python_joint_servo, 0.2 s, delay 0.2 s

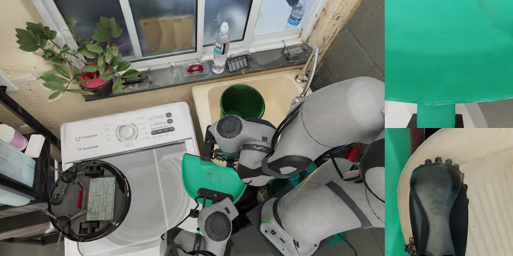R joints 11 -13 -4 -174 -38 156 -6, 286 -310 66, 4 -23 -97, 74 -65 18, 12. L joints -114 29 29 -146 -41 176 -3, 153 -103 -15, 19 -9 -98, -70 -71 -7, 29. Camera 64 15 987, 39 -24 -89, -52 -85 0
right.servo_j([0.188, -0.230, -0.061, -3.034, -0.661, 2.729, -0.105])
right.gripper.move(0.012)
left.servo_j([-1.992, 0.508, 0.514, -2.545, -0.721, 3.069, -0.054])
left.gripper.move(0.029)

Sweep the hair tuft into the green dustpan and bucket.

right.servo_j([0.819, -0.480, -0.721, -3.062, -0.887, 2.416, 0.180])
right.gripper.move(0.000)
left.gripper.move(0.000)
